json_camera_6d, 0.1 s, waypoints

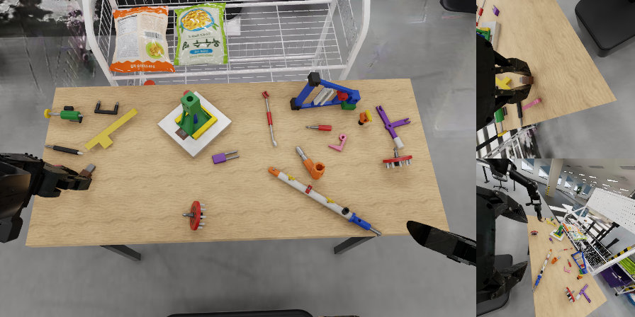R 267 102 545, -59 -26 77, 73 24 64, 94. L -386 49 876, 15 5 99, -91 -39 16, 21. Camera 846, 0 -38 -92
{"right": {"position": [0.267, 0.102, 0.545], "rotation": [0.352, -0.935, -0.047, 0.731, 0.243, 0.638], "gripper": 0.094}, "left": {"position": [-0.386, 0.049, 0.876], "rotation": [-0.389, 0.921, 0.012, -0.909, -0.386, 0.160], "gripper": 0.021}}

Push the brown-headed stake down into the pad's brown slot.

{"right": {"position": [0.266, 0.102, 0.546], "rotation": [0.351, -0.935, -0.047, 0.731, 0.242, 0.638], "gripper": 0.094}, "left": {"position": [-0.387, 0.050, 0.876], "rotation": [-0.395, 0.918, 0.006, -0.906, -0.391, 0.160], "gripper": 0.000}}
